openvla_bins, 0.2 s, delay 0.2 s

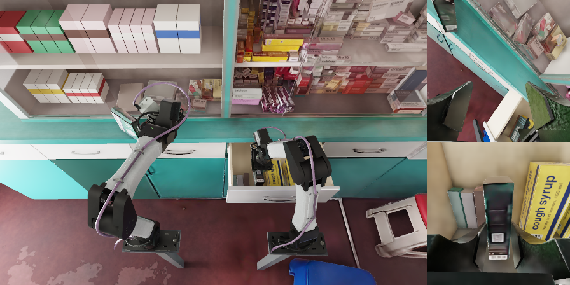R 210 127 1148, -4 27 96, 100 0 4, 36. L -176 -70 946, -30 -33 90, 71 -71 -2, 87. Camera 1185, -1 -53 -85

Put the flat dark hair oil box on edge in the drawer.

128 129 128 129 128 128 85 110 119 130 125 121 126 255
